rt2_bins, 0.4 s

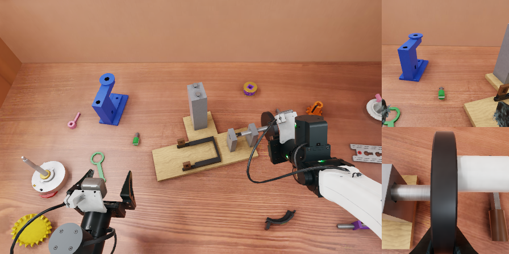R 398 -174 82, 68 21 -71, 29 -96 0, 13. L 242 249 175, 99 -1 -14, -1 -100 0, 92. Camera 54 8 754, 49 8 -87, 5 -100 -6

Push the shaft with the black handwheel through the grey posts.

0 125 137 128 130 128 132 255 128 128 128 128 128 128 0
